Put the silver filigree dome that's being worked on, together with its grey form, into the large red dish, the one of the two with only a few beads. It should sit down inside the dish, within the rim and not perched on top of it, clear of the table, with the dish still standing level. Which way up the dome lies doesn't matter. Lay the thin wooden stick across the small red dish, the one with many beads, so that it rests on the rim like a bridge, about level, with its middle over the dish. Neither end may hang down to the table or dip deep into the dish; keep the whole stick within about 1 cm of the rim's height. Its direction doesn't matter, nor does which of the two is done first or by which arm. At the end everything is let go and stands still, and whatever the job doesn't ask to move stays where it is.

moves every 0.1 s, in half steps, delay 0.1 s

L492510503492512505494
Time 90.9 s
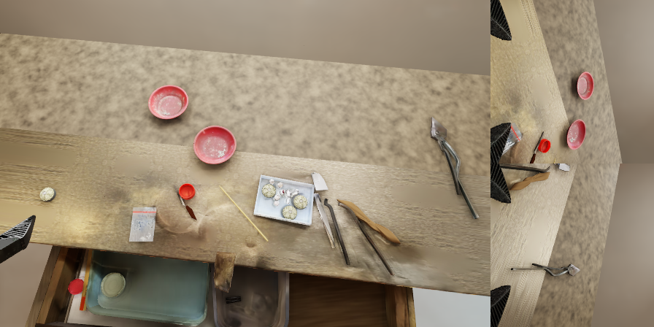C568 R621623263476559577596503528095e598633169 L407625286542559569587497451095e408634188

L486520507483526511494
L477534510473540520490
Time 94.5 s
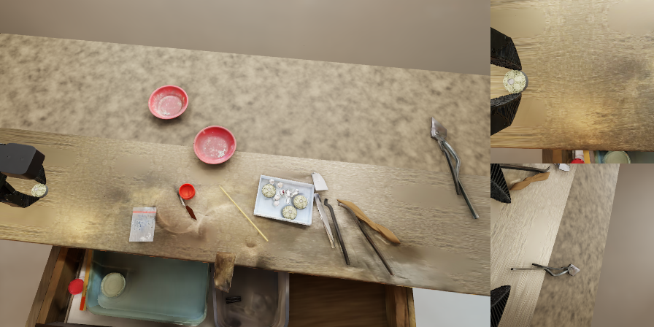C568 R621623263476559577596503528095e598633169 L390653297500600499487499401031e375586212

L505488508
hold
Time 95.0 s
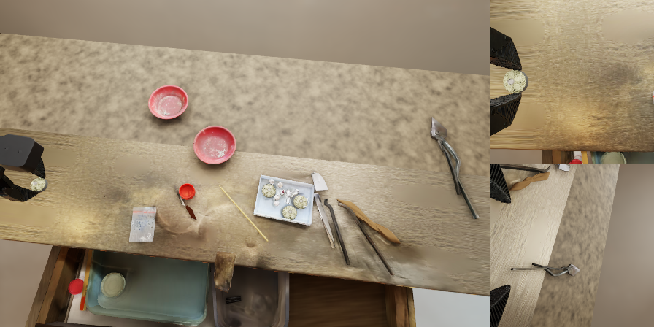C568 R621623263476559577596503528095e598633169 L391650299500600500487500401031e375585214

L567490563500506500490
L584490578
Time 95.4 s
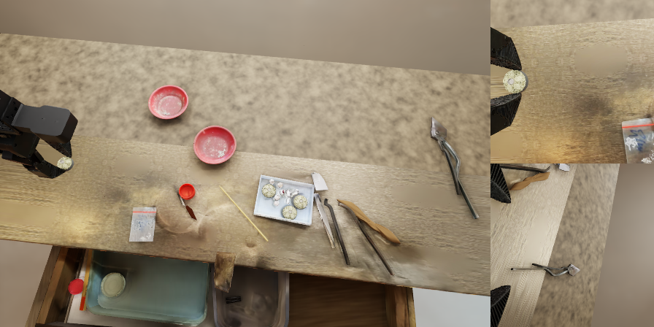C568 R621623263476559577596503528095e598633169 L406648312501600500485500401031e377577231

L589500584498506502490
L589504584
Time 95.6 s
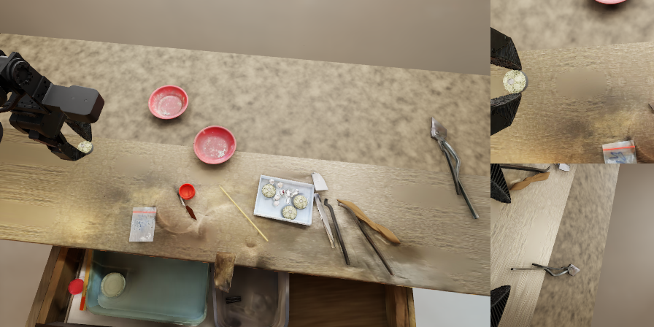C568 R621623263476559577596503528095e598633169 L418648323501600500483500402031e383571246

L589506588500504502490
L589508588500504502490
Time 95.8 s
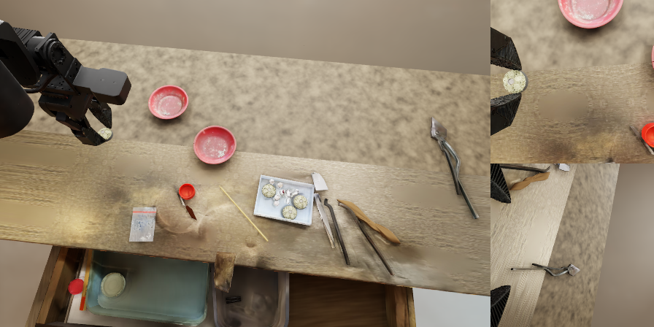C568 R621623263476559577596503528095e598633169 L425648329501600500482500402031e388568254

L589512586500504502490
L591514585500504500490
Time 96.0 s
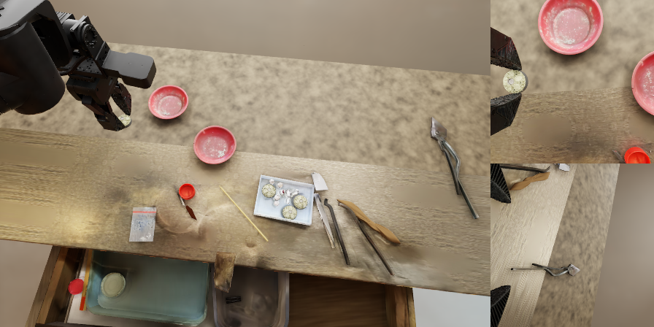C568 R621623263476559577596503528095e598633169 L436649341500600500480500402031e398566266

L584518578
L576520573500502500490
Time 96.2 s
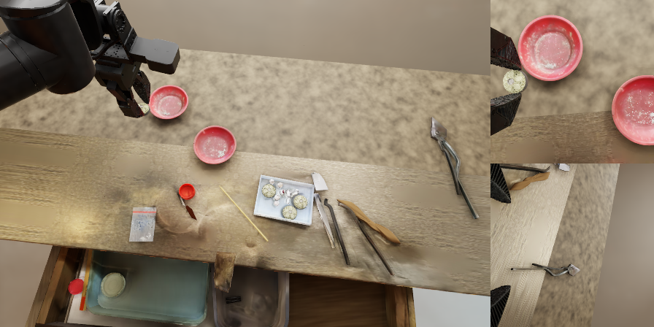C568 R621623263476559577596503528095e598633169 L443650347500600500479500402031e405566272

L554522550
L534522532
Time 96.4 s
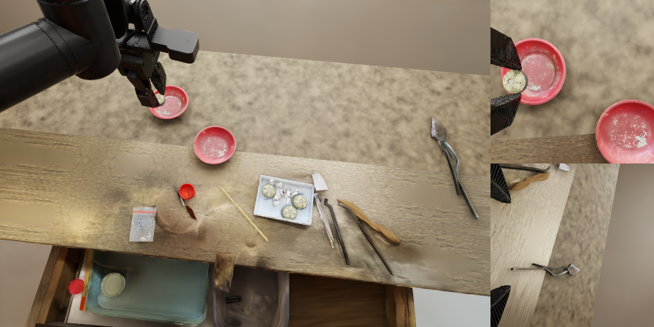C568 R621623263476559577596503528095e598633169 L450652353500600500478500402031e414568278

L513514515
L506504506
